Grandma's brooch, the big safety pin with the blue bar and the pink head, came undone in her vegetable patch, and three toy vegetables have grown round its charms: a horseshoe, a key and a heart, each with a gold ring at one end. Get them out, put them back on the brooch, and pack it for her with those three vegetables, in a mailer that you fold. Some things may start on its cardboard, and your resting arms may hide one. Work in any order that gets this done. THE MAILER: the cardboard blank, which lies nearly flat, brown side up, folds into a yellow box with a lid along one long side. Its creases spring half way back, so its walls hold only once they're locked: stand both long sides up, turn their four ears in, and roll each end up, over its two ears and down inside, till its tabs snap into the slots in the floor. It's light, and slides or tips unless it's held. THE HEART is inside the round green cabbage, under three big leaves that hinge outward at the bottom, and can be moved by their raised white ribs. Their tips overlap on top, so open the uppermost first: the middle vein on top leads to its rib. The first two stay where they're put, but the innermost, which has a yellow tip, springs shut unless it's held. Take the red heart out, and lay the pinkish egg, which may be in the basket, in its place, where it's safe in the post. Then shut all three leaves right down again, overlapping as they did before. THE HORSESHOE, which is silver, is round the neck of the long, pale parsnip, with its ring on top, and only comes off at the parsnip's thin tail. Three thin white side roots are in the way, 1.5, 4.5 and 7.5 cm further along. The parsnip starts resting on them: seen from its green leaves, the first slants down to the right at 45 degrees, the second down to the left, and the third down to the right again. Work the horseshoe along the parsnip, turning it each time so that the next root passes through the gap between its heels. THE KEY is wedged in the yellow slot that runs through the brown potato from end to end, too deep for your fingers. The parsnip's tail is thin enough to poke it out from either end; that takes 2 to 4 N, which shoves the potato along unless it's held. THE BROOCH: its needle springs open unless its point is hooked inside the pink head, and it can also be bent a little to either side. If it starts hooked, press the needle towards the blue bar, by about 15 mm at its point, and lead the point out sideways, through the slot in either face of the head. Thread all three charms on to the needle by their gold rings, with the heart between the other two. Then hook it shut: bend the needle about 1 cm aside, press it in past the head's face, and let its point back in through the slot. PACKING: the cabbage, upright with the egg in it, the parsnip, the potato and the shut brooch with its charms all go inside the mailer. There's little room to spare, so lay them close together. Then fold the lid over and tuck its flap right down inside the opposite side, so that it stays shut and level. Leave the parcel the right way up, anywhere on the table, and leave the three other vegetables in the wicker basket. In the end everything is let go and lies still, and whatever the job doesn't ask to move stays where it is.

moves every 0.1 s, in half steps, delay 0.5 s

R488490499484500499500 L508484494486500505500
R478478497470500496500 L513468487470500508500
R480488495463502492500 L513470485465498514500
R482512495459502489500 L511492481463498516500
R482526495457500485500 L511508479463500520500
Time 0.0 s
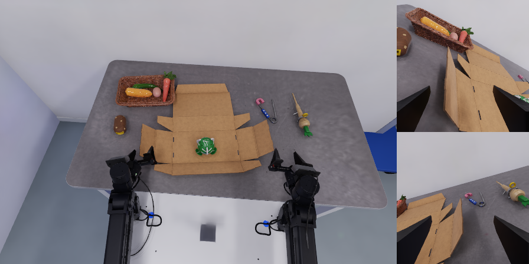C560 R592697347498516599594535496088 L451712357521527594588453494088

R482522495461498484500 L511506479465502522500
R482520493463496484500 L513506479465504524500
R482518493463494484500 L511504479465506522500
R482518493463492484500 L511506479465508522500
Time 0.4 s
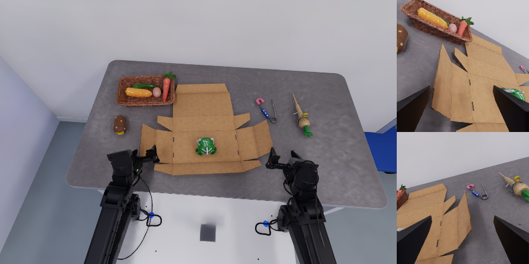C560 R586695347496534594595531493088 L455707355522544587591458499088

R480520493463492484500 L513506479465508520500
R478520493463492486500 L515506477465508520500
R480518493463492486500 L515506477465506518500
R480518493461492490500 L513508477463506516500
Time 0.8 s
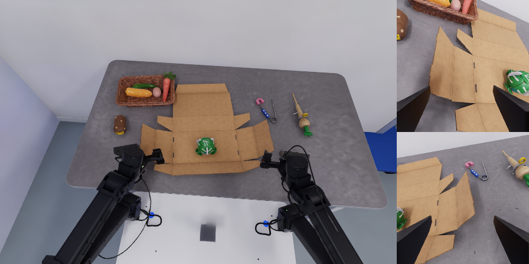C560 R582699347497557582598519491088 L459709351517565574596471503088

R475520492459492493500 L513510477461504514500
R473520490458494495500 L516512475461502512500
R473518490460494495500 L516514475459500511500
R475518490462496496500 L515514477463498510500
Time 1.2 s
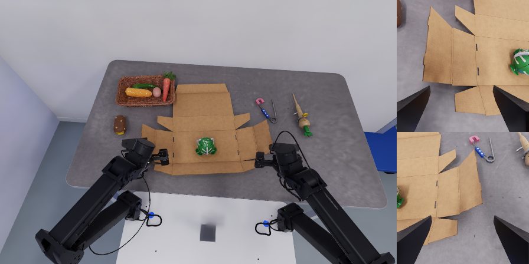C560 R577703346498576565600507494088 L462711346513582556599484501088

R479516489466498498500 L513512479466498508500
R483512491472498500500 L509510481472498506500
R490508493482500499500 L503504488484498503500
R492506495484500499500 L500500492492498502500
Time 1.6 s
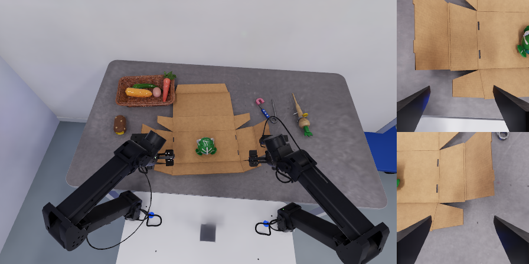C560 R572707345500590543600500498088 L465713342506594534600494500088

R490508495482500499500
R488508495480500499500
R488510495480500499500
R492506495484500499500
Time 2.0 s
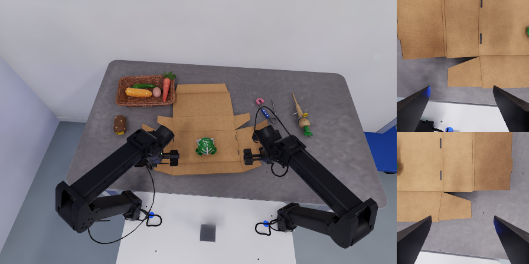C560 R568710344501597525600499500088 L468716338502599516600498501088

R496504494490500499500
R500502496
hold
hold
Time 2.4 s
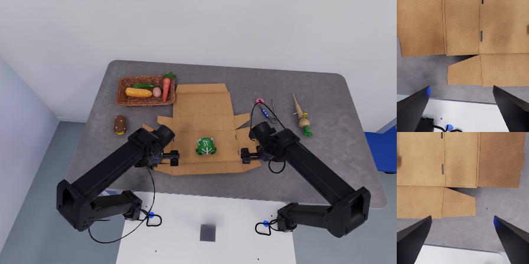C560 R566712344502599515600498500088 L468716338501599514600499502088

hold
hold
hold
hold
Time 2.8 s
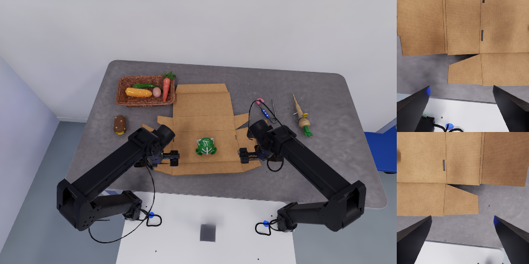C560 R565713343502600510600498501088 L468716337500599513600499502088

hold
R502528508508500501500 L502528504508500500500
R503558516514498501500 L504556506514498501500
R501544516514498501500 L502546508514498501500
R499544518516498501500 L503544510516496501500
R499558512518498501500 L502556508516498501500
R499546508514498499500 L500544506512498501500
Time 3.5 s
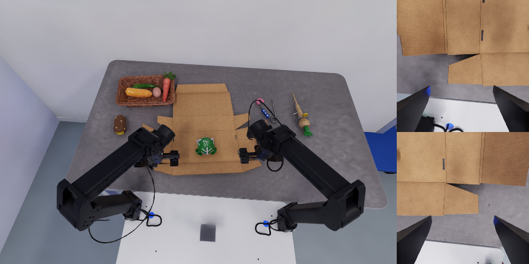C560 R565714343502600509600498501088 L468716337501599514600499502088

R497526512514498501500 L503528510510498499500
R497522512512500501500 L502526508510498499500
R486512507516500499490 L512514505514500501490
R472494508522500499490 L525498508520500503490
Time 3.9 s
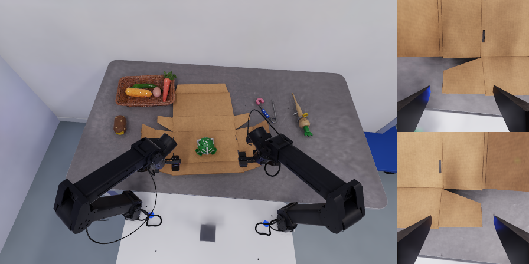C560 R565724344501599515600499501088 L468726338500598521600499502088

R471472514526502500478 L525474516526498502478
R475458520528502502483 L521460523528496500483
R469466520524500504462 L530466524524498497462
R467480520520500505470 L527482522520498499470
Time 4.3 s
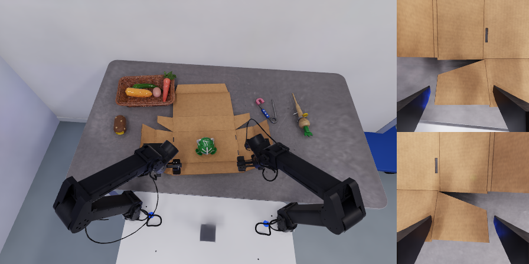C560 R565730344500598522600499502086 L469732338500597526600499503086

R467490518516500503468 L527492522516498499468
R469490518516500503482 L527490522516498499482
R481492515512502501473 L517492517512498499473
R491494511508502501481 L507494510508498500481
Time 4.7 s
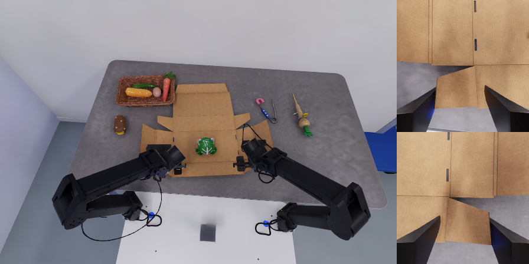C560 R560725346501593536600498502057 L474728341499592540600501502057

R497496508504502502494 L502496506504498500493
R498496506 L496498506
R498496504 L496498506
R498496504 L496496506
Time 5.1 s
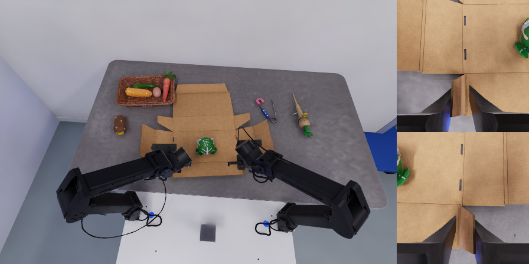C560 R555724348500590543600499502013 L478726344498588547600501502013

R499494514488498499498 L495494514488500501498
R498492524472498498498 L496492524472500500498
R498492526462498496498 L496494526462500498498
R499496520460498497498 L497498522460502498498
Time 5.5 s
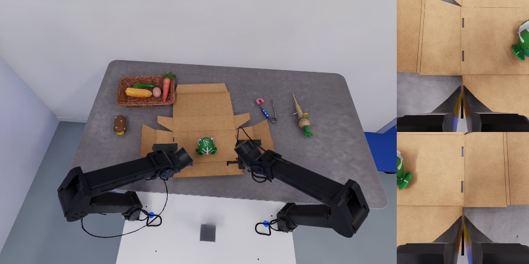C560 R554723349500590544600500501003 L479726344499588548600499503002

R499500518458498499498 L497502522460502498498
R499500518458500499498 L497502522458502499498
R499500510474500500528 L497502512474502498528
R500500500490500501528 L498502500490502499528
R500500496498498500520 L500502498498502500520
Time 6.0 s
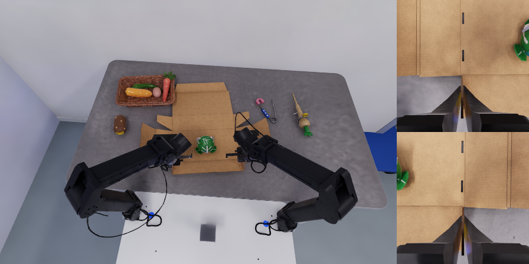C560 R554723354501597524600498501003 L479725348499596528600499504002

hold
hold
hold
hold
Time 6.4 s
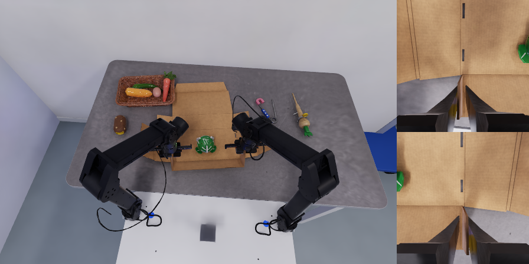C560 R553723357502600506600498501018 L479725351501599511600499505018

R509460519502500500530 L489458519502502500530
R517418541506500500530 L478416539506500500530
R520432563508500503525 L472432558508500498525
R520474565504498504511 L470474562506502498511
R518496569500498504505 L472496568506502496505
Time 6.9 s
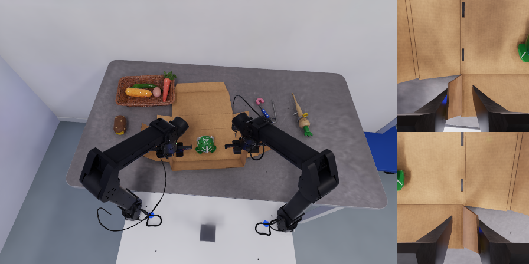C560 R553723357502600506600498501030 L479725351501599510600499505029

R507496546 L487496545506502496500
R505504546502498506510 L491502547506502496510
R506512558504498508510 L488512559506502494510
R511516575507500510505 L481516577509500491505
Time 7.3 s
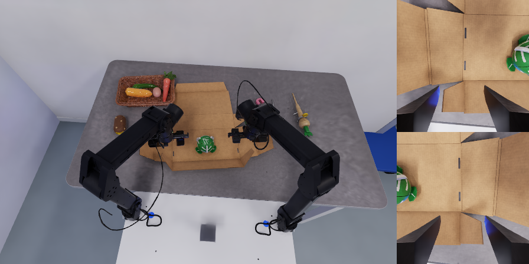C560 R556712366500599511600500500065 L475714359502599514600497505064

R505510556504498508500 L489508555508502494500
R503510556504498508510 L491508555507502492510
R506512566504498508510 L488510563507502492510
R511516577505500510505 L483514577509500491505
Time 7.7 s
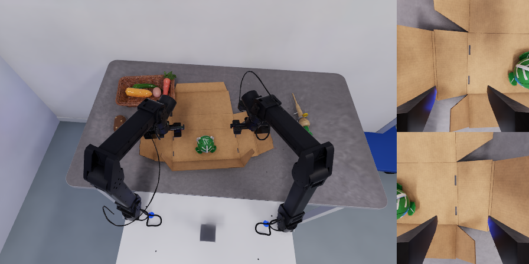C560 R558712376497599511600503500074 L472714369505598517600495505073

R505512554504498506500 L489508555508502494500
R503516552504498506500 L489514553505502492500
R504522564502498508500 L490520561505502492500
R509528574503500510500 L485526573505500492500
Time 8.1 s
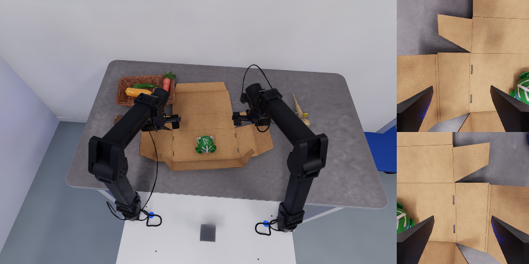C560 R560714387493599514600508500084 L469717381509597521599490505083

R507522548500500506500 L491516551506500494500
R498538526494496502500 L498536532500502496500
R493560520490496503500 L503558524492504497500
R495580520486496501500 L502576526488504497500
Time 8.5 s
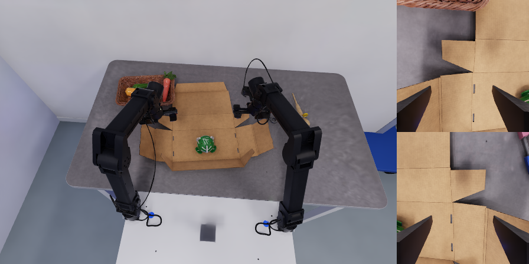C560 R561717399488598516599512500086 L466719392512596524599486505085

R499554514490498501500 L501550518492502497500
R499534508494498500500 L503530514
R496526506496498502500 L503524512498502498500
R482516503496498500494 L517512509498502498494
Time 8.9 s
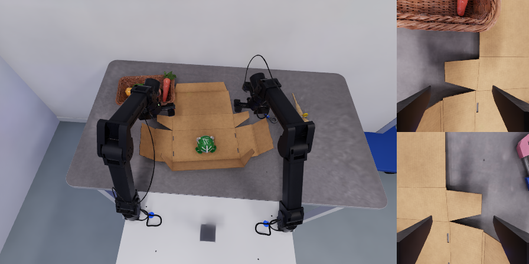C560 R562722408485598515599515500086 L464725401515596524598483505085

R466502500498498500494 L532498506498500498494
R460480497501500486478 L540478502499500512478
R466472494500500472481 L534472496498498526481
R469484490499500478461 L528480494497498522461
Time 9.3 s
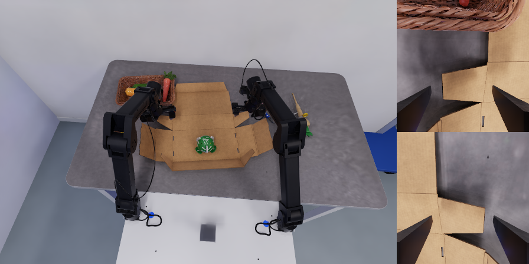C560 R561732410485598509599515500086 L465734403516597518598483505085

R475500488495500488470 L526494492497498512470
R488506493496502494483 L516504495496498506483
R488506495498502494482 L512502497498498504482
R482504493498500494484 L514500497498498504484
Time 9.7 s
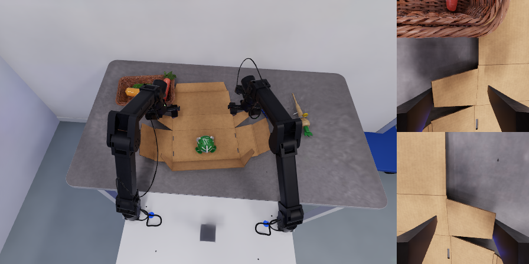C560 R557730411491599510600509502068 L469732404511598518599489503068

R482504493500500494491 L516500497498498504491
R488506495 L512504497
R494506498500502498482 L506504498498498502481
R496504500500502500482 L502504500498498500482
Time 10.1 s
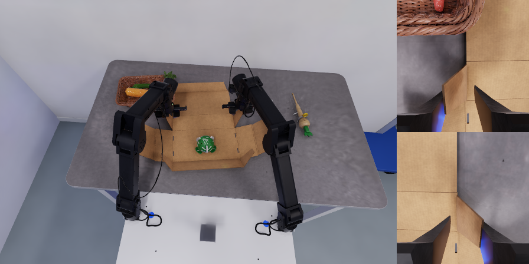C560 R553727410499600509600501502031 L473730403503598517600497503030

R496504500498500500494 L504506500498500500494
R496504500 L502506500
R498504500 L502506500
R498504500 L502504500
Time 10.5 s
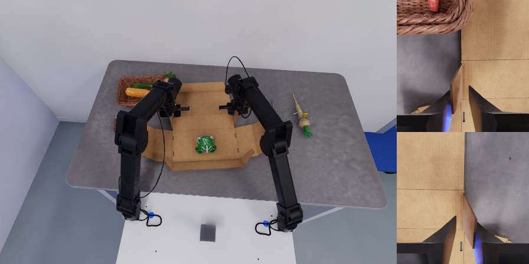C560 R550727409502600509600498502012 L475729403500599517600499503012

R498504500 L502504500
R498504500 L502504500
R498504500 L502504500
R498504500 L502504500
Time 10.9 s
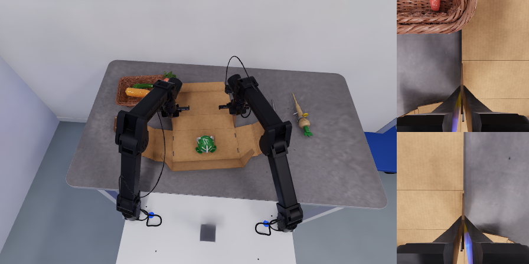C560 R550727409502600509600498501003 L475730403500599517600499504002

R498504500 L502504500
R498504500 L502504500
L502504500
L502504500
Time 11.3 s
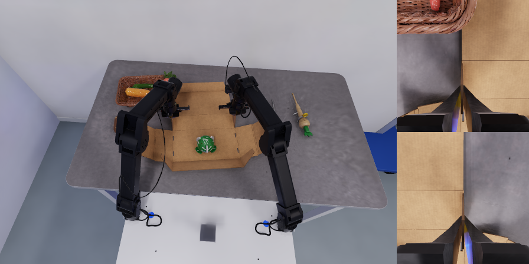C560 R550727409502600509600498501003 L475730403500599516600499504002

hold
R498504500
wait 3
R500502498
L502502502
R502502498500502500498 L504502504502502500498
R504504496 L504502506
R508502494502506500498 L506502508502504500498
R509502491502506500498 L509500509504506500498
R511500491508506500498 L513498509508506498498
R513498489512508499498 L515496509512508497498
R515496489518508499498 L516494507518508497498
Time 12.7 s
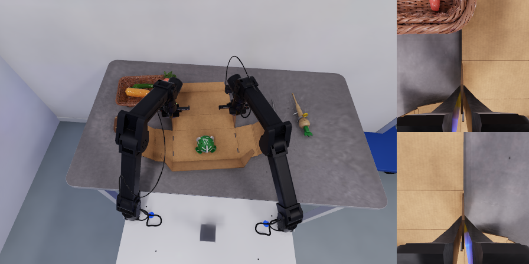C560 R550727409502600509600498501003 L475730403500599517600500504002

R515494489522508499498 L516492507524506497498
R517492487528508496498 L516490507528506496498
R519490485530510494498 L518490507530508496498
R519490483534510494498 L518490505534508496498
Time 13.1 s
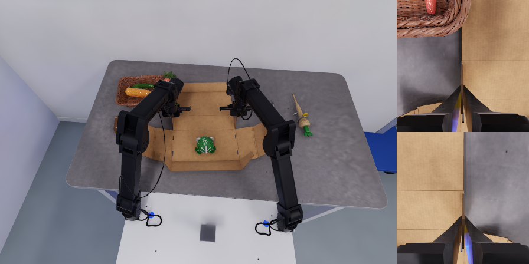C560 R551727406501599511600499497003 L476729404499598519600501500002

R517490483536510494498 L518488501536508494498
R517490481538510494498 L518488499538508494498
R519490479540510494498 L520490497538510492498
R517492477540510494498 L518492493538510492498
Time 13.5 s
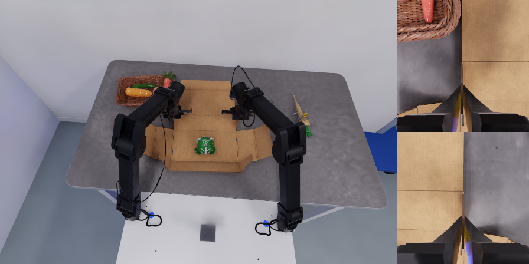C560 R553726402501597524600501493003 L478728404500595532600501496002

R514492475540510492498 L517492491538510492498
R514494473540508492498 L517494487536510492498
R514496473538508492498 L515496485534510492498
R512498475536508492498 L513498483533508490498
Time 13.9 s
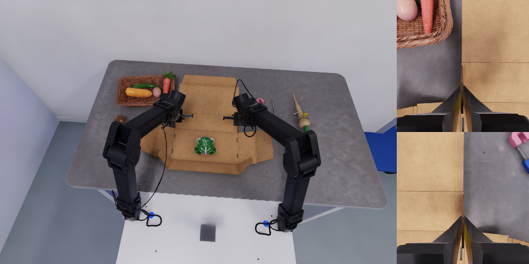C560 R555723398504589545599502488002 L480726404503585553600502491002

R510500475536508492498 L513500481531508490498
R509500483522506495498 L509500487518506493498
R509502485518504495498 L509502487516506493498
R509504483520504495498 L509504483516508493498
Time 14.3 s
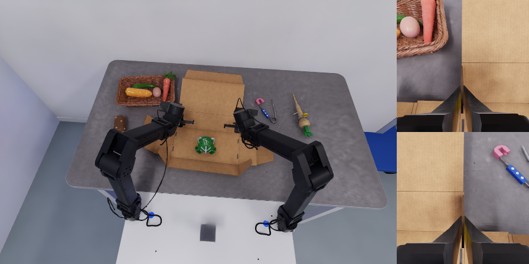C560 R557721393509574566599503483003 L482724403508568573599503487002

R509504483518504495498 L507502488514506493498
R509504485518504495498 L507504488514506495498
R507504486520504495498 L507506484518504495498
R507504486520502495498 L505504484516504495498
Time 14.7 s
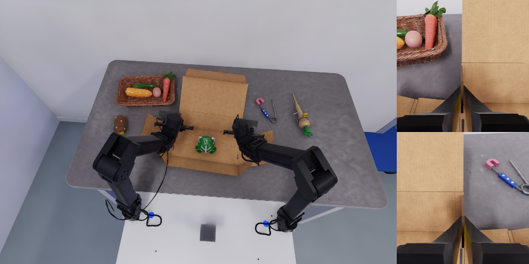C560 R557720389513560579598503481003 L483723401512552585599503485002

R507504488516502495498 L505504486514504495498
R507504492512502495498 L505504490508504496498
R508504494508502496498 L505504492504504496498
R510504495 L506504494
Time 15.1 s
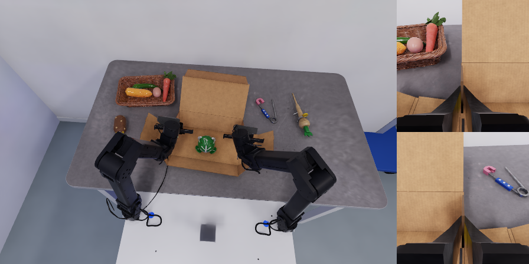C560 R557720386515549586598504481003 L483723400514540590599502484002

R510504495 L506504494
R510504495 L506504496496504498498
R508504496 L506504496496504498498
R508504498 L506504496496504498498
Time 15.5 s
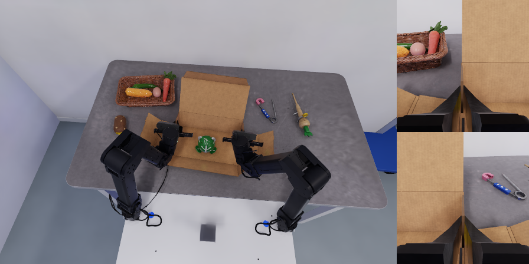C560 R557720385516539591598504481003 L483723398514531594599502484002

R508504498 L508504496496504498498
R508504498 L508504496496504498498
R508504498 L506504496496504498498
R508504498 L506504496496504498498
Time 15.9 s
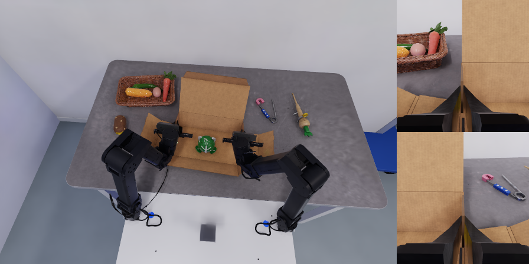C560 R557720385516538591598504481003 L483723398515530594599502484002

R508504498 L506504496496504498498
R508504498 L506504496496504498498
R506504498 L506504496496504498498
R506504498 L506504496496504498498
R506502498 L506504496
R504502498 L506504496
L504504498
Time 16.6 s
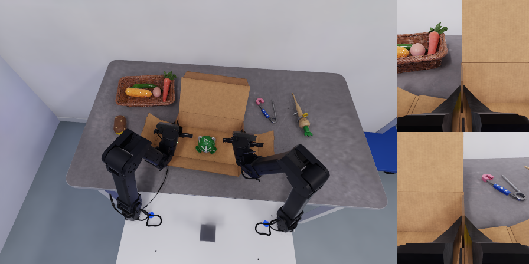C560 R557720384516538591598504481003 L483723398515530594599502484002

L502504498
L502504498
L504504498
L504504498
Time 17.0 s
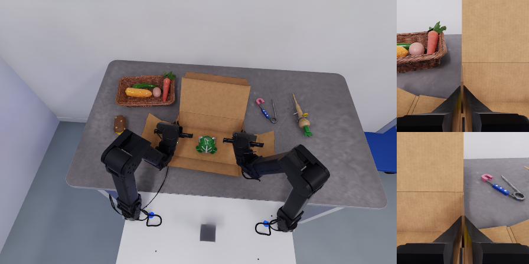C560 R557720384516538591598504481003 L483723398516530594599502483002

L502504498
L502504498
L502504498
L502504498
L502504498
hold
R500502500500500500520
R500502500500500500520
R496496504502498504514
R487480511506496508500
R485480511509496509500
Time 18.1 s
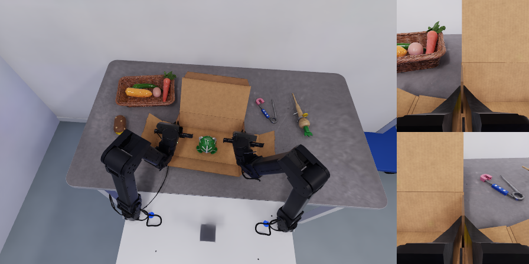C560 R558720384517538591598504480003 L484723398516530594598501483002

R483478511509496509500
R483476511509496509500
R490436493509496509519
R496394474511494509519
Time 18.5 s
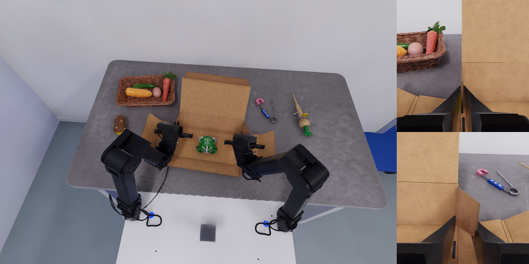C560 R560724383520541589598498478021 L484723398516530594598501482002

R497406486507480512511
R494448506501466510500
R485476521497454508500
R478476529500450508500
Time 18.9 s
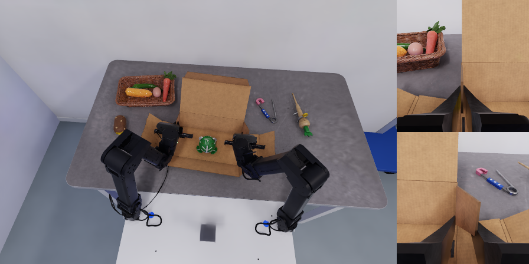C560 R560723382521542589598497478025 L484723398516530594598501482002

R478476531502448508500
R478472531506448506500
R476468532508446505500
R474466532510446505500
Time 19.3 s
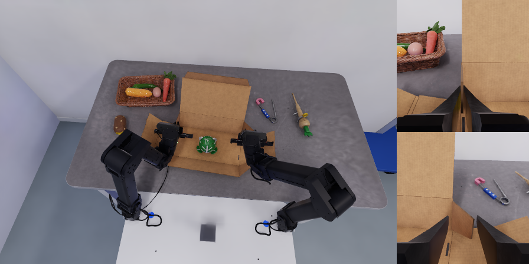C560 R563712380511543590599500488040 L484723398516530594598501482002

R476468532512446505500
R478468529514448505500
R480466529514448507500
R482464527514448507500
